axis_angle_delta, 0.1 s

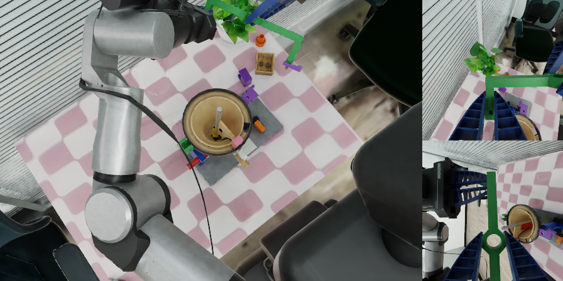R 447 -115 408, 12 85 -51, 14 -52 -84, 34. L 528 -53 392, 22 -67 -71, -91 -40 10, 12. Camera 153 208 1120, 20 -15 -97, -59 -81 0

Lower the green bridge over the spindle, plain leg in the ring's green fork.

right position: -0.1 0.1 0.0; rotation: 0.12 0.14 0.98 0.3; gripper: 0.0
left position: -0.1 0.0 0.0; rotation: 0.05 -0.05 -1.00 0.4; gripper: 2.4
